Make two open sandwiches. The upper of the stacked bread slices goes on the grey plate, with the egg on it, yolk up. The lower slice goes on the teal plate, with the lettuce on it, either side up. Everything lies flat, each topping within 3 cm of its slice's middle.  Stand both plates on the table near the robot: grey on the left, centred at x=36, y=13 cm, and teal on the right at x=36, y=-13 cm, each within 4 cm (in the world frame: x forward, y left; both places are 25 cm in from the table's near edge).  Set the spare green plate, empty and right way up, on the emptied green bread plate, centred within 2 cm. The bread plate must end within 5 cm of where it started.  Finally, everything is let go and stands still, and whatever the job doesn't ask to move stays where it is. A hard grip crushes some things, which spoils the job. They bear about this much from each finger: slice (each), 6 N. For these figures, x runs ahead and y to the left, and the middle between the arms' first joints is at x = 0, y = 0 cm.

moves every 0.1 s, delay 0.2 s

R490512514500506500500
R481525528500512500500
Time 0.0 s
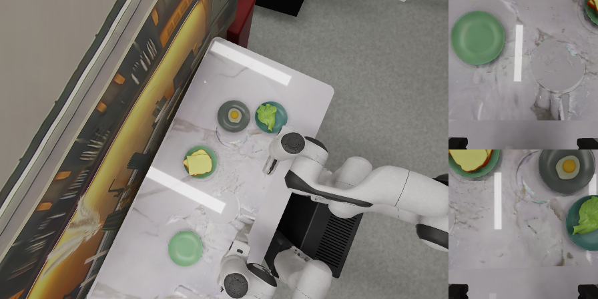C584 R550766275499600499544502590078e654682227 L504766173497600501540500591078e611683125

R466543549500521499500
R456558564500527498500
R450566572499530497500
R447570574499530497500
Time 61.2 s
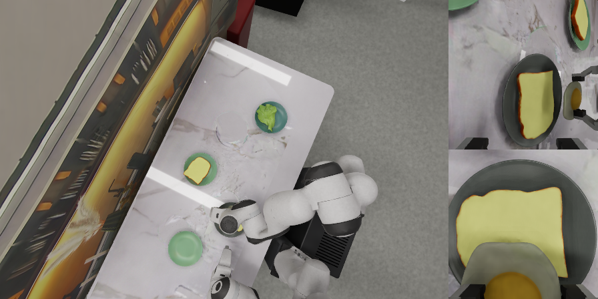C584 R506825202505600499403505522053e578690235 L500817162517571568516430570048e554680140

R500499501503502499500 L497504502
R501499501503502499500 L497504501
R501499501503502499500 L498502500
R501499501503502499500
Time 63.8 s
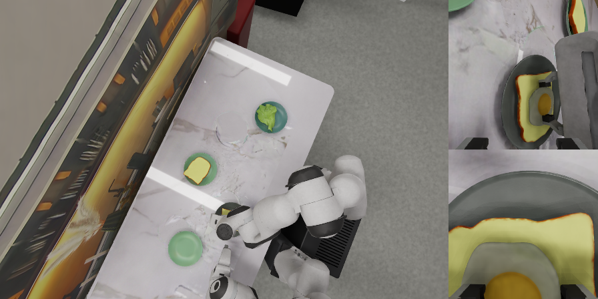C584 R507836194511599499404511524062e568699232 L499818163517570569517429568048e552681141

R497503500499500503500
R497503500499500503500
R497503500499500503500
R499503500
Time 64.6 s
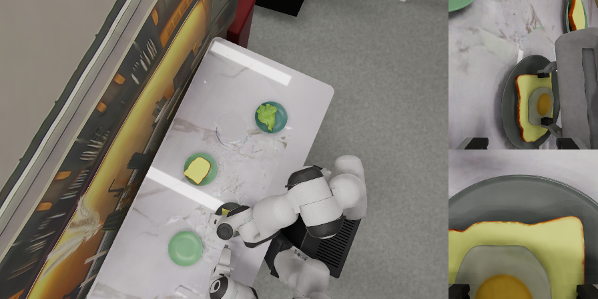C584 R505837194509600498403509524076e568699232 L499818163517570569517429568048e552681141

R499472501
R500457507
R503446512
R517449537
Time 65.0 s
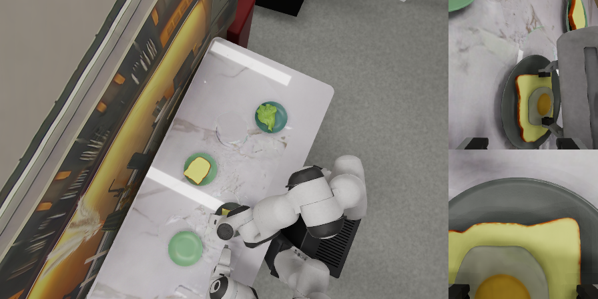C584 R503832194506600498403506524076e571696233 L499818163517570569517429568048e552681141

R529456559500501498500
R543472584
R552485598500501498500
R555490599
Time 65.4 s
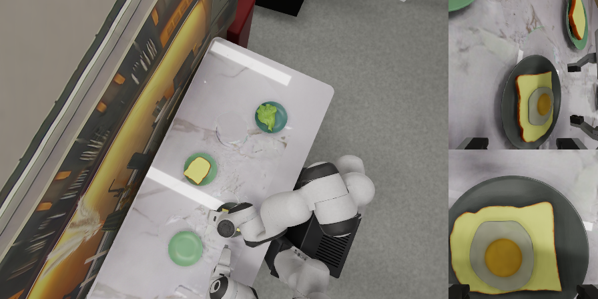C584 R506823206506600499404506526076e579690237 L499818163517570569517429568048e552681141

R553490596499501501500
R551488591
R548486588499500502500
R546486586499500503500
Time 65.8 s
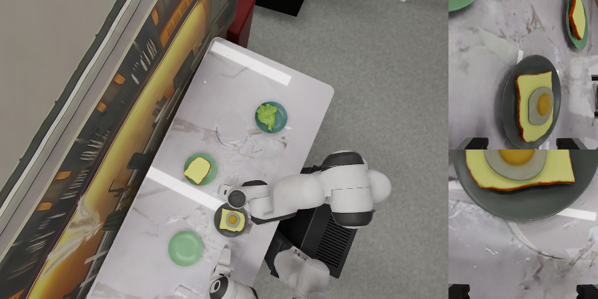C584 R519823236507600500405507529076e589684244 L499818163517570569517429568048e552681141

R545486586
R545487586499500503500
R544488586
R543489585499501503500
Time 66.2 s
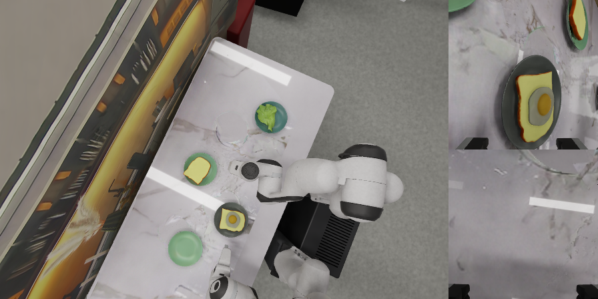C584 R531821262506600500405506531076e597680248 L499818163517570569517429568048e552681141

R542490584
R541490584
R541491583499500502500
R539491584499500503500
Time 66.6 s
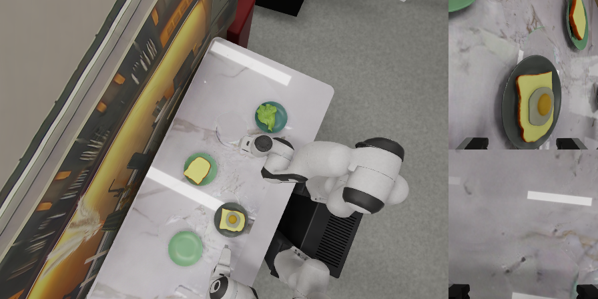C584 R543820289504600500406504533076e603679253 L499818163517570569517429568048e552681141

R536491585
R535493586499500502500
R534496586
R531499582497500501500
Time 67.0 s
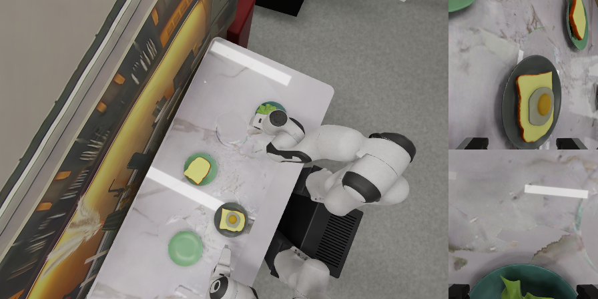C584 R555817315501600502406501535076e606680259 L499818163517570569517429568048e552681141

R529501578496500501500
R521502562496499501500
R515502548496499500500
R505502524495498500500
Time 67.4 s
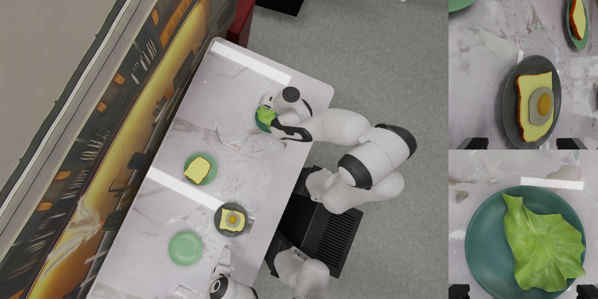C584 R566816339500600504407499537076e606682266 L499818163517570569517429568048e552681141

R498502507495498500500
R496501499495498501500
R496500496495498501500
R497499497495498501500
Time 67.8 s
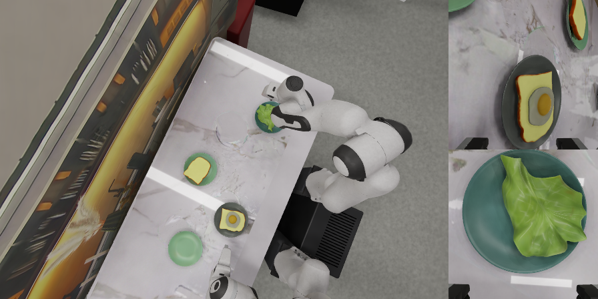C584 R568817345501600504407499538076e604684271 L499818163517570569517429568048e552681141

R497499497495498501500
R497498497496498501500
R497498497496498501500
R497498498496498501500
R498498499497498501500
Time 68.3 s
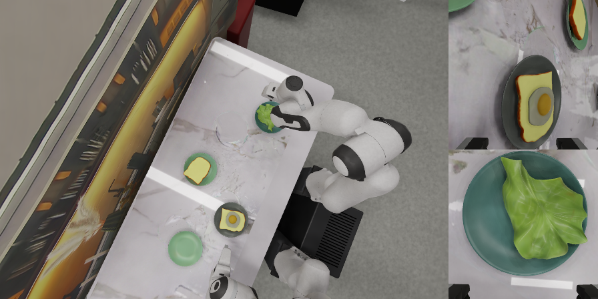C584 R567817345500600501407500537076e604684271 L499818163517570569517429568048e552681141

hold
hold
R502500501
hold
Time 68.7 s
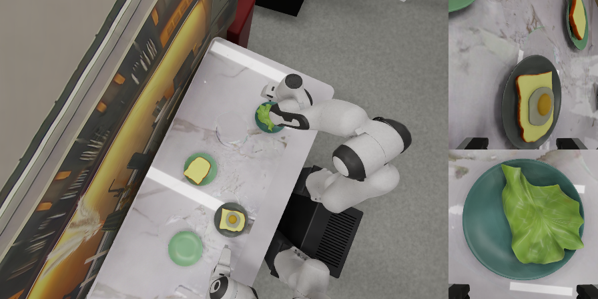C584 R566816345500600499406500535076e604684271 L499818163517570569517429568048e552681141

hold
hold
hold
R503514510 L492500520496494496491
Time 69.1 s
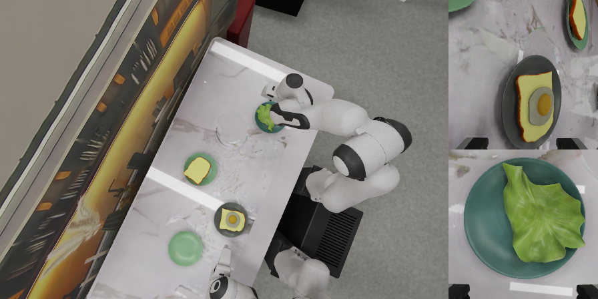C584 R567816345500600499406500535076e604684271 L499818163517570569517429568048e552681141

R507526520 L485500540492488492491
R511544532 L473500570487480487500
R512559542 L465499593484474484506
R507561533 L461500602483471482500
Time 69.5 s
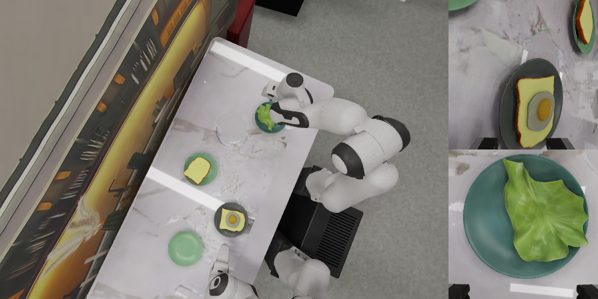C584 R569820347500600498407500536076e603687275 L496818170516574565506433574039e552681144

R501559522 L461503602483470482500
R495547508 L460507596484470481500
R491535499503499500500 L459511591484470481500
R490519493503499500500 L458513588483470481500
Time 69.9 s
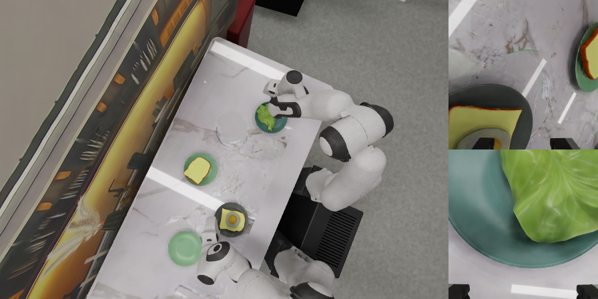C584 R572836353500600497407502536076e598695286 L487815200512583555474450582039e551683154

R490507490504500501500 L456514588483471481500
R490500485504501501500 L456514590483471482500
R490498479504501500500 L456514591483471482500
R490497473503501500500 L457514587483473483500
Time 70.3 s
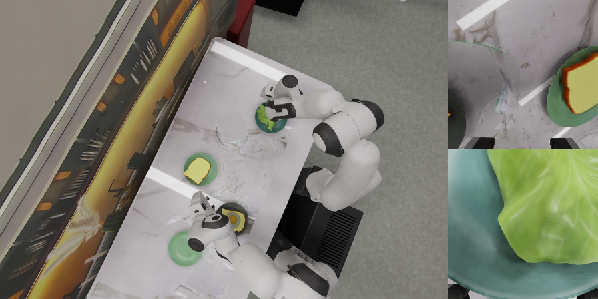C584 R569841351500600497406501534076e595699289 L476814229514589543439474575039e545690169

R489496469503502500500 L459514582484475482500
R489494468504502500500 L464514564487480485500
R490493468504503500500 L468514550490484488500
R491492468504503500500 L476513528494491492500
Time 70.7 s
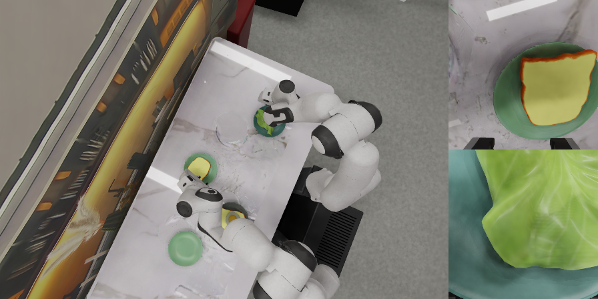C584 R566842344500600496406502533076e593698287 L469815251518592534422493562039e541698179

R491492469503503501500 L483511514496495495500
R492492469503503501500 L489508503498499497500
R492493470504503501500 L494505498
R492493470504503501500 L496503498
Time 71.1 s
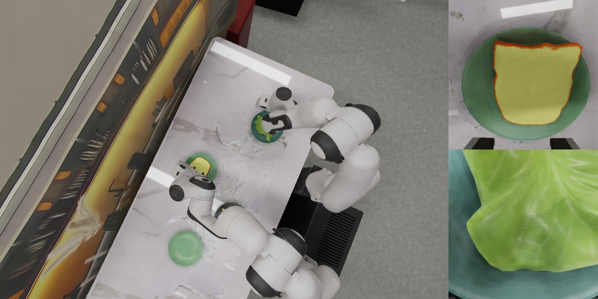C584 R562842336501600496406502533076e592696284 L465817257520593531417499555039e538705185

R491493469504503501500 L497502499
R491493469503503501500 L497502499
R491493469503503501500 L497502499
R491492469503502501500 L497502499
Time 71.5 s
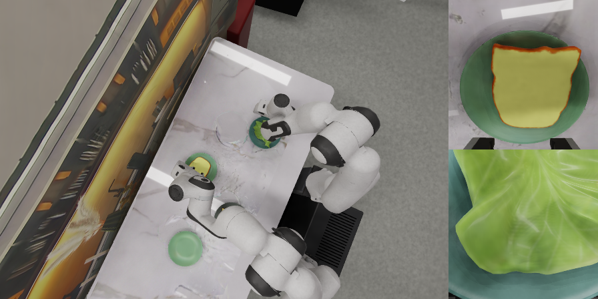C584 R560842329501600497406502533076e591695281 L464817257519593531417499555039e537706186

R491492469504502501500 L497502500
R491492469504503501500 L497503501
R491493469504503501500 L497503501
R491493470503503501500 L498502501
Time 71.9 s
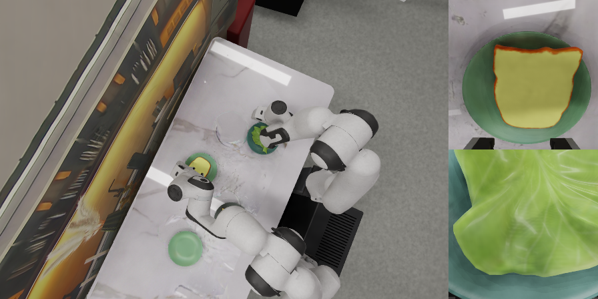C584 R556842320501600497406502533076e589694278 L464817257521593530417501556039e537706186

R491493470503503501500
R491493470503503501500
R491493470504503501500
R491493470504503501500
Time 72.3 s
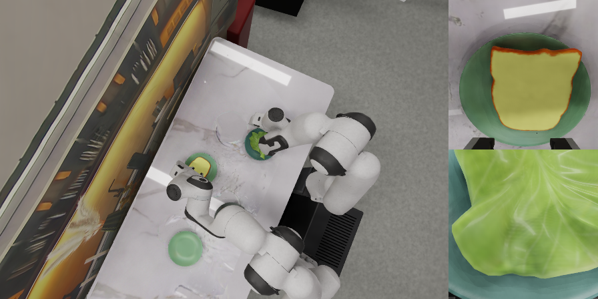C584 R554842313501600497406502533076e587693275 L463818257522593530417501556039e536707186

R492493470504503502500
R492493471503503502500
R493493471503503502500
R492493471503502502500
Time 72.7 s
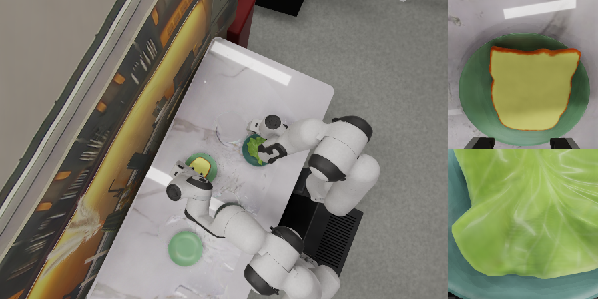C584 R551842305501600497406502533076e585692271 L463818257521593530417501556039e536707186

R491493471503502502500
R491493470503503502500
R491493470503503502500
R491493470503503502500
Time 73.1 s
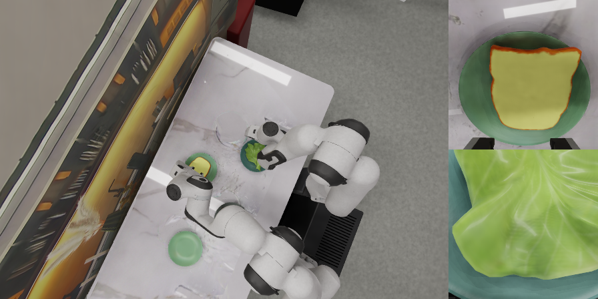C584 R548842297502600497406503533076e584692268 L464818257522593530417501556039e536707186

R492493470503503502500
R492493471503503502500
R492493471503503502500
R492493471503503502500
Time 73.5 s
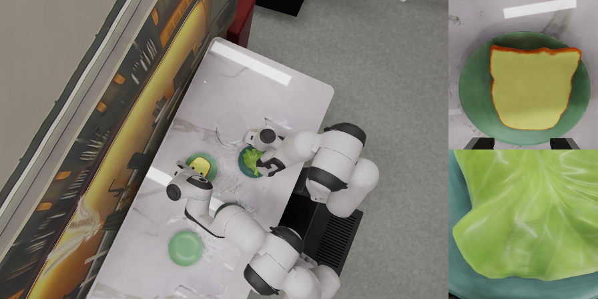C584 R545842289502600497406503533076e582692264 L464818257522593530417501556039e536707186

R491493471503502502500
R491493471503502502500
R491493471503503502500
R494493477503503503500
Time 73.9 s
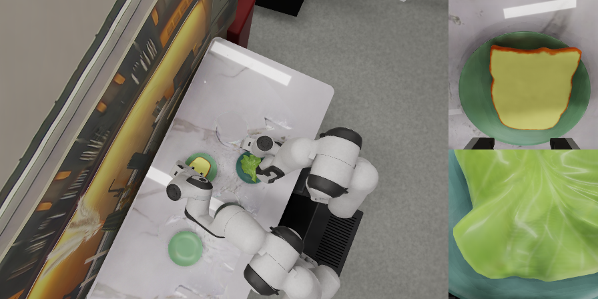C584 R542842282502600497406503533076e580691261 L464818257522593530417501556039e536707186

R496493482503503503500
R499493490503503503500
R501493494503503502500
R501493497503503502500
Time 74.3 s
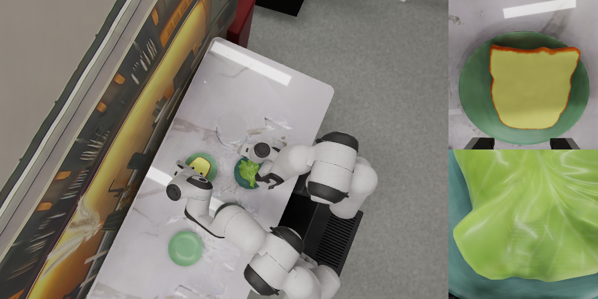C584 R540842276502600497406503533076e579691258 L463818257522593530417501556039e536707186

R502493497503503502500
R502493498503503502500
R502493498503502502500
R502494498502502502500
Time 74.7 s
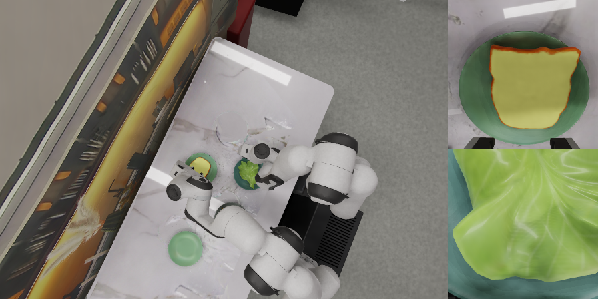C584 R540842276502600498406503534076e579691257 L464818257522593530417501556039e536707186

R501495498
R501497499
hold
hold
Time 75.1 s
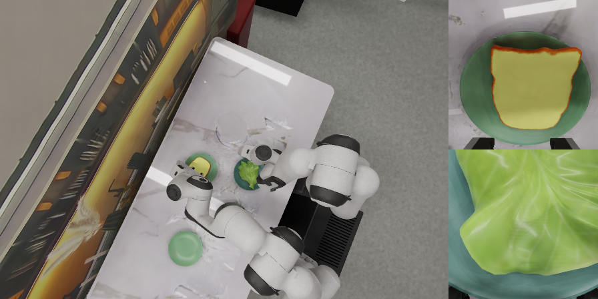C584 R540841275500600499407501536076e580690255 L464818257522593530417501556039e536707186

hold
R499502501
R499502501
R499502501
R499502501
R499502501
R499502501
R500500503
R501498504
R503484511
R504471517
R499451518497505499500
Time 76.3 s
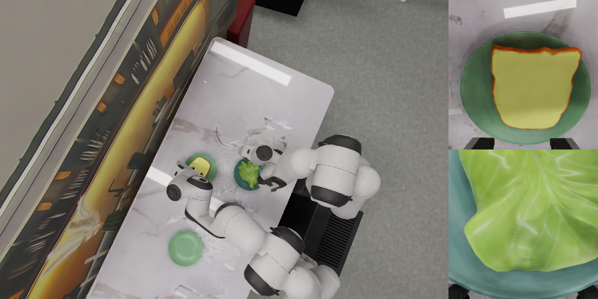C584 R540839276500600500407500536076e584688255 L464818257522593530417501556039e536707186

R494436515493511498500
R476447508485524496500
R461463503479535494500
R451480501475542493500
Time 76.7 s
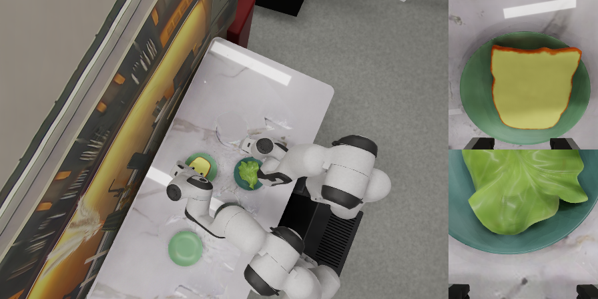C584 R539828282501600496411503545076e590685254 L464818257522593530417501556039e536707186

R446493503473544492500
R444500505473544491500
R443503505473543491500
R442502505473543491500
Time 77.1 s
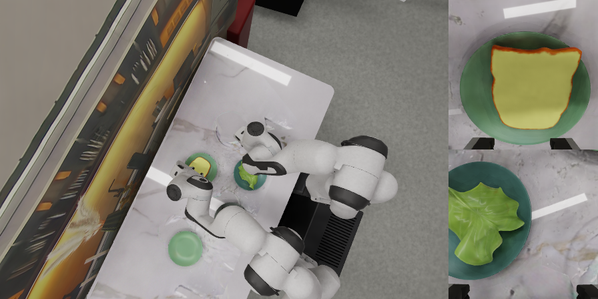C584 R526821283500596473438521576076e591684255 L464818257522593530417501556039e536707186

R441501505473543492500
R440498505473542493500
R440497505473542494500
R440495505473542494500
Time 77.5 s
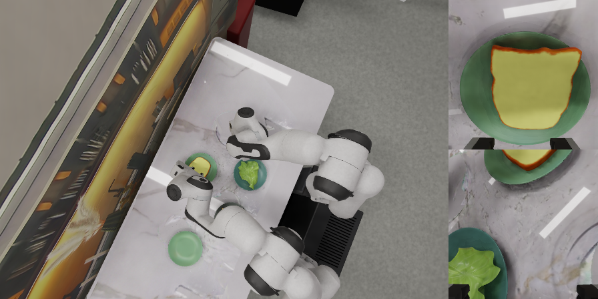C584 R512820286490588454478544587076e583690261 L464818257522593530417501556039e536707186

R441495505472542494500
R443494504474539495500
R446494504475537496500
R455495502479529497500
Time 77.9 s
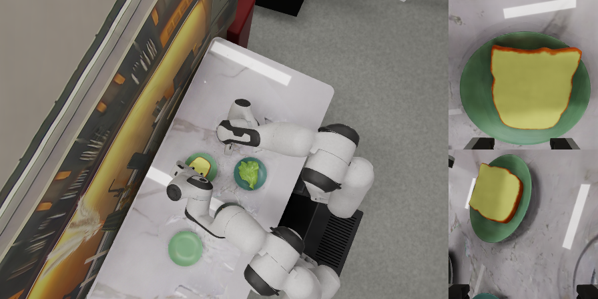C584 R495819288470576442522564574076e577696266 L464818257522593530417501556039e536707186

R464495501483522498500
R476496499488512500500
R485496497492505502500
R490496496494501503500
